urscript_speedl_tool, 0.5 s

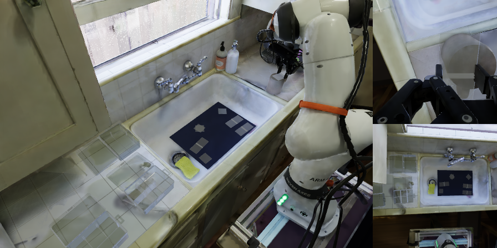R 511 734 1062, -1 100 -1, -49 0 87, 46. Camera 868, 0 73 69, 100 0 0

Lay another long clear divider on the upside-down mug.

speedl(in_tool([0.000, 0.001, 0.019, 0.00, 0.00, 0.00]), a=5)
rq_move(238)
